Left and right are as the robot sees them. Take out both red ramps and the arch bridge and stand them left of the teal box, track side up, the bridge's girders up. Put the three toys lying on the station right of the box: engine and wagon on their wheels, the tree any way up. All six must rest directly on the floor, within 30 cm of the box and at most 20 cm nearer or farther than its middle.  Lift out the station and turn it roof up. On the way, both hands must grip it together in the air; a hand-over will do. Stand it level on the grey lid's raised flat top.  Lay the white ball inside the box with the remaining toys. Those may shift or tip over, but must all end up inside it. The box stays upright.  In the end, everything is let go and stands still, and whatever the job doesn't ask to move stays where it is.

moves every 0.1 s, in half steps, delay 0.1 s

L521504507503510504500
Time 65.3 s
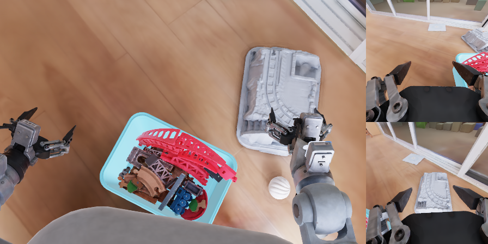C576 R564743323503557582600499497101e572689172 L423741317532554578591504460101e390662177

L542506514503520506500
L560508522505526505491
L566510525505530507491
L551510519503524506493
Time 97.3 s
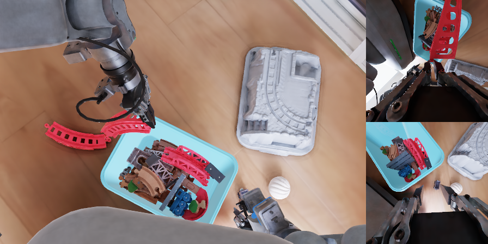C576 R532758266478591535584499554044e624640245 L478730308533582453511546588008e394611305

R468478505498484502500e499496504 L457512526494484499493
R475484506498486502500 L457512526496484499493
R474488504496480499500 L450510529492480497493
R466484505496476499500 L433516538490474499493
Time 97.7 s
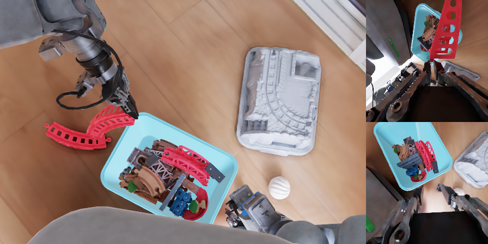C576 R527755266475592531577500564044e624639247 L470732313539579453502550587008e389613301

R475488506498486500500 L457514526496484501493
R480492505498486498500 L457512526496486499493
R478496501495480497500 L448512530492480497493
R473494506496478499500 L429518540492474499493
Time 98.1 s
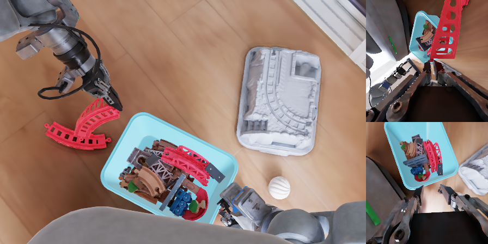C576 R523753266473593525568500573044e622638252 L460734318546576455492554584008e385615298

R483498507498486500500 L455514525494484501493
R487502506498486498500 L457512524494484499493
R486506504495480497500e471482555 L448512530492478497493e486526486
R482506505495478497500e465476566 L432518536492474499493
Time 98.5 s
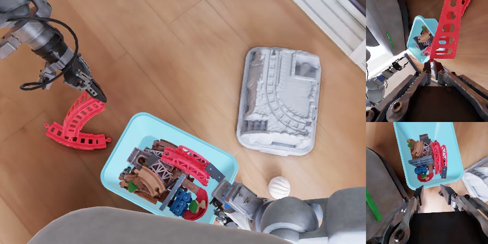C576 R519753267471594518558502581044e619636259 L451736324553573457482559579008e382618296

R487512506495476495500 L436518535492474497493
R488518504493472493500 L434518534492472497493
R493516507495478495500 L439518527492476499493
R491520507495476495500e445470568 L439520525492474497493
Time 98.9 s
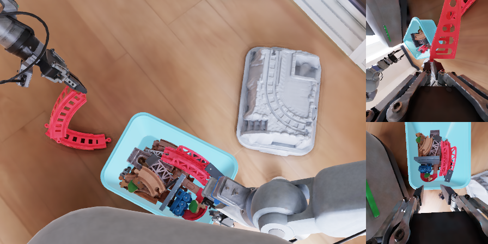C576 R516755267472596509543504590044e611632271 L438738330562569463470565570008e380624293

R488526502493470493500e425464583 L437520527491470495493
R493520509497478494500 L446520518494478499493
R493532509495480495500 L448522516492476497493
R484546502493472493500e416494563 L448520518491468493493
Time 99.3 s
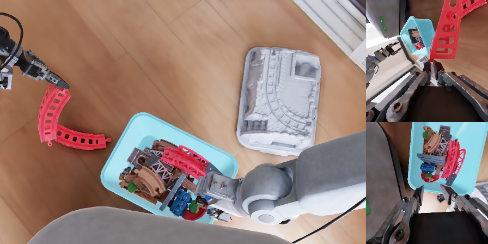C576 R514760267475597499525507597044e598629284 L428741335572563472461571558008e379630291

R480562505495478495500e409510559 L433532510489464495493
R484570504497488496500 L438528505489466495493
R494554499498494498500 L460520502492478497493
R490546499 L461520497493476495493
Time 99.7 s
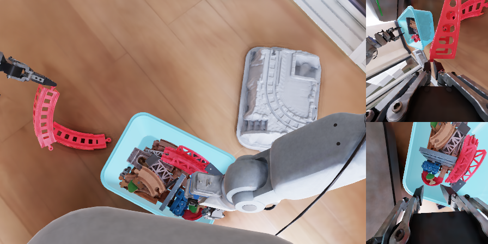C576 R511770267478597495514509599044e587631291 L418746337579559483453576545008e378636288

R488550500 L460522500493468493493
R491534495 L449532485489464493493
R495512497 L455530484489464492493
L462532477489464492493
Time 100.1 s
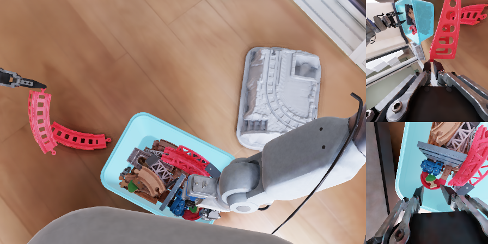C576 R510778267478597494514509599044e584637291 L411749337584554498449581529008e375642283

R496500501 L464530475489464492493
R496500501 L471530468490466489493
R496500501e489496506 L477530467490466489493
Re489496506 L480532460491466491493e474512445
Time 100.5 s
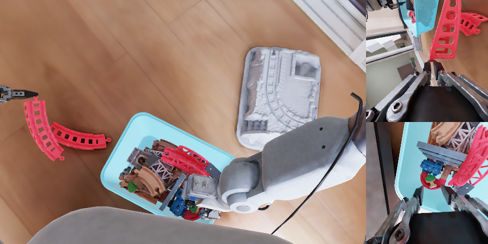C576 R509778267478597494514509599044e584637291 L405755333586547517450586511008e372646276

L484528460490464489493e474510443
L490526459492464487493
L493528454492466487493
L491530453490464489493
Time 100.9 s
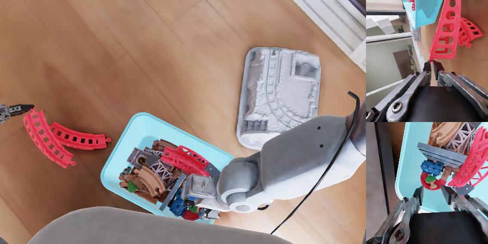C576 R509778267478597494513509599044e583637292 L401760327583542537457590494008e367648266

L491530453490464489493
L495528450492466487493
L495530450492466487493
L495530450492466487493
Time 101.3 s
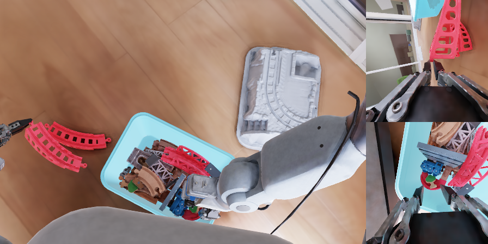C576 R509778267478597494514509599044e582636292 L399765319573538556468593479008e366650259

L495530450490466489493e496520458
L495530448490466489493e496520456
L491528453492464487493
L493536451492466487493
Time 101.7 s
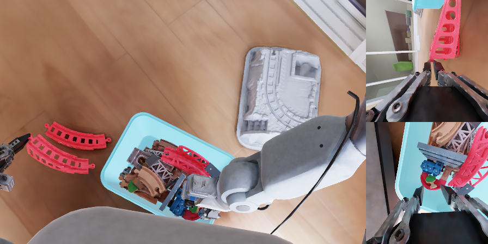C576 R509778267478597494514509599044e582636292 L396771311560536572483593468008e365655252

L495540448492466489493
L494548458495474491493
L498548470495484493493
L493540483498488498493e517536465
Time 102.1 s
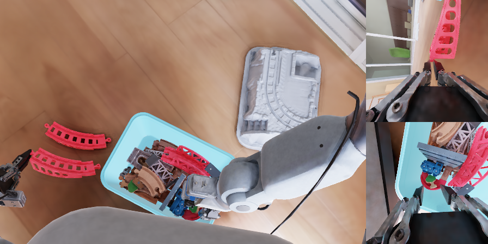C576 R509778267478597494514509599044e582636292 L396781302545535582499592461008e369664246

L491532491500494500493e513528466
L491528495
L490524501
L492518501
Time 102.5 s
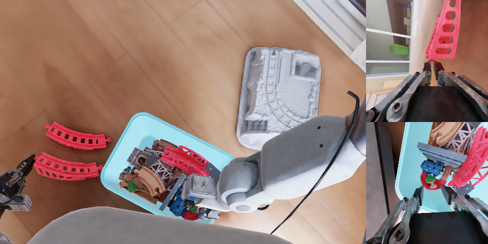C576 R509778267478597494514509599044e582636292 L395786301543535583501592461008e372670242

L496516499
L496510499
L496510499
L496512499e505510481
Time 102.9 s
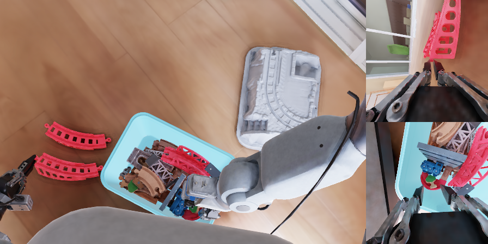C576 R509778267478597494514509599044e582636292 L395789301543535583500592461008e375673241

L498516498e509514479
L492512499
L494504499
L495502497
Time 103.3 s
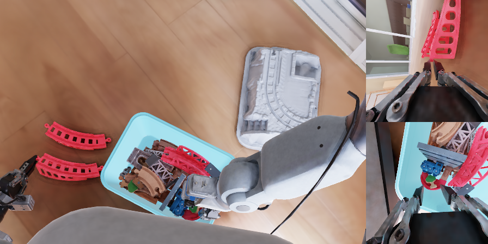C576 R509778267478597494514509599044e582636292 L395791301543534583500592462008e376675239

L497502496
hold
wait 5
R496516499 L500500500500500500528
R492530497 L500500500500500500528
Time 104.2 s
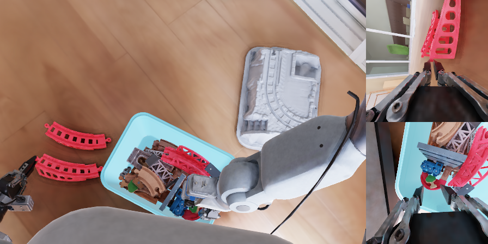C576 R509778267478597494514509599044e581638292 L394791301543535583500592461012e376675239

R491540495500498498500 L500500500500500500523
R492540497 L500500500500500500507
R492540497500496498500
R493538495e496540488
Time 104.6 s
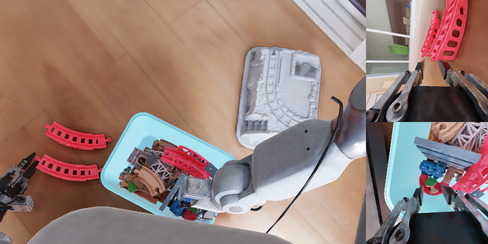C576 R507786267479598494512509599044e578643292 L394791301543535583500592461035e376675238

R495524497500498500460e506528487 L492492483
R500508498498502500460 L481484464e482480474
R500500500500500500467 L478462461e462456473
R500500500500500500467 L480442471
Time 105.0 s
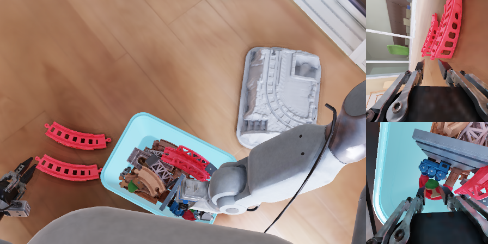C576 R506789266479598493512509599034e578647291 L393789296544535583500592461035e374672237

R500500500500500500467 L492430483
L502426488
L505424491
L505454493e475452493
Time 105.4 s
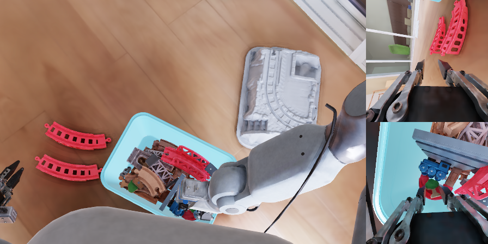C576 R506789266479598494512509599034e578647291 L389775293543535583499592461035e365659236

R504488499 L505458493e480458489
R508474497 L499446492
R506462497 L495460497
R503458495 L504488499
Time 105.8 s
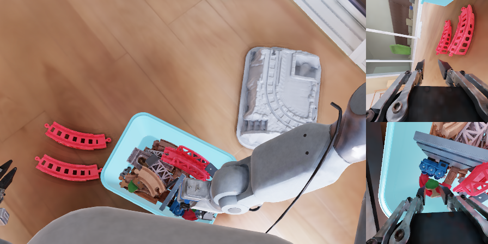C576 R507786266479598494512509599034e580644291 L389765291543535583500592461035e360649236

R499444496 L504498501
R497430496
R495446497
R495452497
